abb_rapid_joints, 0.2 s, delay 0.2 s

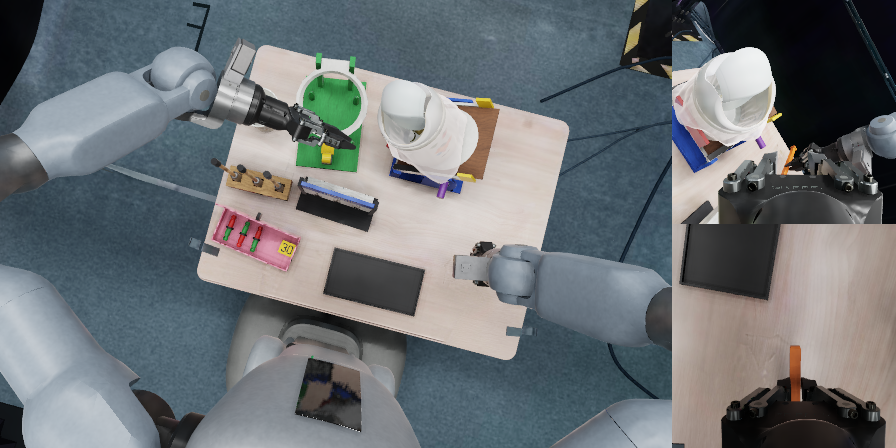R joints 46 58 -137 111 50 -21 -4, 320 -271 71, 5 -2 -100, 98 19 5, 11. L joints -26 -35 86 -86 -108 30 46, 459 63 299, -1 -92 -40, -51 -34 79, 33. Camera 273 36 1138, 4 1 -100, 26 -97 0
T_ROB_R: MoveAbsJ [46.1,58.2,-137.1,111.0,50.0,-21.0,-3.9], vmax, fine, tool0;
T_ROB_R: g_MoveTo 11.4;
T_ROB_L: MoveAbsJ [-26.3,-34.7,86.4,-86.0,-107.6,29.9,45.5], vmax, fine, tool0;
T_ROB_L: g_MoveTo 33.3;

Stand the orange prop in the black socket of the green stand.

T_ROB_R: MoveAbsJ [52.7,64.8,-137.7,118.1,41.4,-22.1,-3.6], vmax, fine, tool0;
T_ROB_R: g_MoveTo 0.0;
T_ROB_L: MoveAbsJ [-26.2,-34.8,86.5,-86.1,-107.7,30.1,45.6], vmax, fine, tool0;
T_ROB_L: g_MoveTo 33.9;
